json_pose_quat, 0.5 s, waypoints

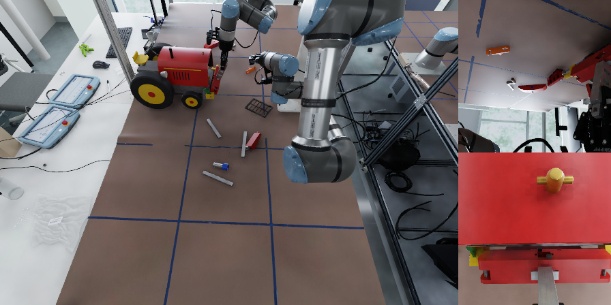R 450 5 214, 14 -1 -99, -7 -100 0, 21. L 286 69 319, 38 -82 -42, 91 42 0, 30. Camera 375 1114 1009, 2 -56 -83, -100 -3 0
{"right": {"position": [0.450, 0.005, 0.214], "rotation": [0.003, 0.997, -0.037, 0.071], "gripper": 0.021}, "left": {"position": [0.286, 0.069, 0.319], "rotation": [0.452, 0.455, 0.710, -0.290], "gripper": 0.030}}

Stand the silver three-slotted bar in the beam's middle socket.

{"right": {"position": [0.452, 0.005, 0.207], "gripper": 0.000}, "left": {"position": [0.286, 0.070, 0.319], "rotation": [0.452, 0.456, 0.710, -0.289]}}
